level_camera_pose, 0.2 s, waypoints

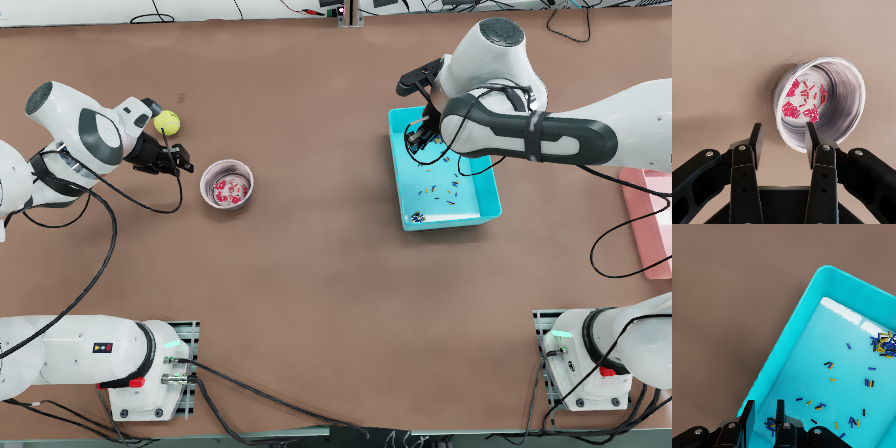R 174 868 455, -20 98 -2, 81 18 55, 22. L -393 933 429, 36 93 4, 93 -36 8, 41. Camera 1069, -2 96 30, 100 2 0
R544717364480598498581518555022 L402733357536593504593464508041

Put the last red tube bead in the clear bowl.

L401732355535594503593465509040
